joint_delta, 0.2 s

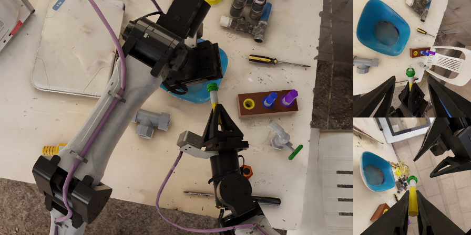R joints 36 96 23 73 21 -69, 363 -37 187, 96 27 -1, 10 -34 94, 13. L joints -22 123 130 -78 19 -41, 422 5 235, 17 -41 -90, 24 -86 44, 60. Camera 142 12 990, 23 4 -97, 17 -99 0

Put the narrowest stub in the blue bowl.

R500500500500500500487 L498508496484518498501
